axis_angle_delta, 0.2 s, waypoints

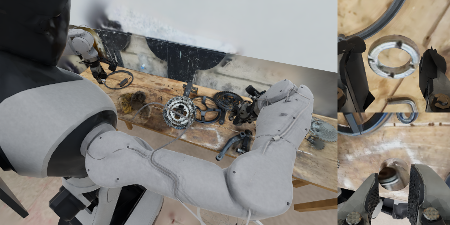R 442 -442 118, 16 43 -89, 7 -90 -42, 24. L 325 348 63, 0 -1 -100, -82 -58 0, 39. Camera -41 -411 658, 51 34 -79, 55 -83 -1

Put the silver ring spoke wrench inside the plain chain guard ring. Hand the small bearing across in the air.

right position: -0.6 6.4 2.4; rotation: 1.00 0.06 0.00 11.0; gripper: 0.0
left position: 6.1 -3.0 -0.1; rotation: 0.04 -0.02 -1.00 6.9; gripper: 0.0
